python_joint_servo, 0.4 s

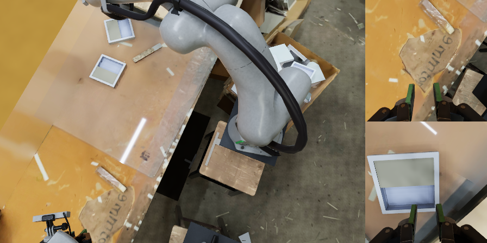R joints -18 49 -5 -75 4 123 -57, 692 -550 77, -1 0 -100, 58 -81 0, 32. L joints 47 -37 -43 -154 -42 122 93, 391 270 232, 11 -16 -98, -84 -54 0, 32. Camera 165 8 1007, 9 -22 -97, -93 -37 0
right.servo_j([-0.313, 0.851, -0.081, -1.310, 0.073, 2.150, -0.998])
right.gripper.move(0.032)
left.servo_j([0.823, -0.646, -0.743, -2.682, -0.729, 2.127, 1.623])
left.gripper.move(0.032)

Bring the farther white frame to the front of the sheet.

right.servo_j([-0.330, 0.893, -0.067, -1.253, 0.064, 2.141, -1.015])
